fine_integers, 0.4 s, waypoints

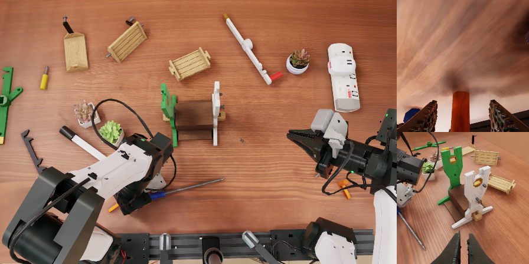R 214 -171 237, 48 78 -40, 85 -52 1, 7. L 114 221 21, -26 41 -87, -85 -52 1, 40. Camera 27 19 880, 30 0 -95, -3 -100 -1
21411,-17063,23731,-19732,-11142,-12981,653,11405,22100,2074,-24650,13827,6543,3951

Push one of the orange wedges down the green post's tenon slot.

21393,-17038,23738,-19731,-11137,-12974,517,11412,22110,2071,-24612,13828,6581,0
